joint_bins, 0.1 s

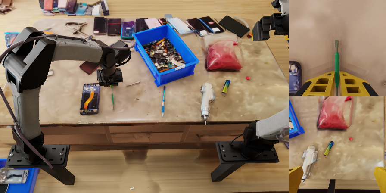R joints -12 78 98 -85 -5 -11, 273 -422 297, 44 0 -90, 1 -100 1, 94. L joints -43 115 77 -44 -11 -49, 311 136 14, 24 5 -97, 13 -99 -2, 4. Camera -251 7 727, 57 -2 -82, -2 -100 1

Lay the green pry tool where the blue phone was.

128 128 128 128 128 128 255 128 127 127 128 128 128 54
